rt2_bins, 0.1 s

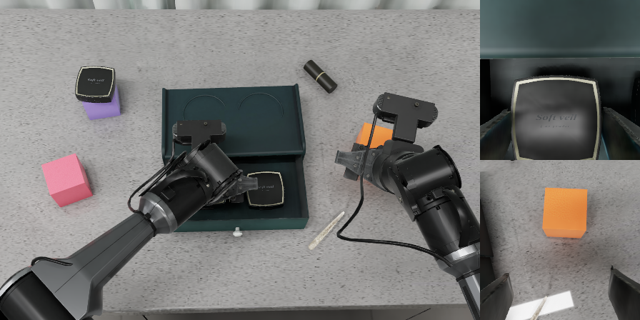R 326 -247 144, 49 -13 -86, -25 -97 0, 73. L 334 27 42, 30 4 -95, 1 -100 -3, 68. Camera -1 6 854, 43 -4 -90, -4 -100 3

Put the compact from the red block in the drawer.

0 128 128 128 128 128 128 67 128 128 127 128 128 128 111
